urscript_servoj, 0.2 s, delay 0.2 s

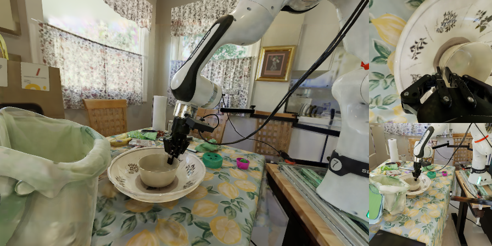R joints 0 25 -8 -129 43 155 -14, 549 -61 61, 14 22 -96, 51 82 26, 18. Camera 436 462 326, 14 -97 -20, -98 -16 8
servoj([-0.0009, 0.4327, -0.1358, -2.2444, 0.7569, 2.7063, -0.2494])
rq_move(203)

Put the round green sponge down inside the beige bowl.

servoj([-0.0020, 0.4251, -0.1393, -2.2457, 0.7529, 2.6899, -0.2446])
rq_move(134)
